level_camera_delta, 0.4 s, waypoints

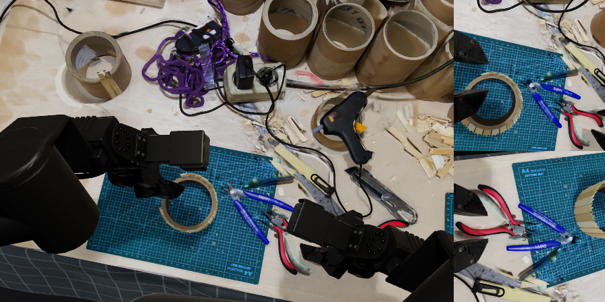R 145 810 30, -29 95 12, 38 0 92, 32. L -82 775 125, 34 94 -1, -4 0 -100, 37. Camera 851, 0 98 21, 100 0 0

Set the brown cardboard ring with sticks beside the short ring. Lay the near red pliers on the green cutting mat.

R495518503500499500499 L513530502500500500499
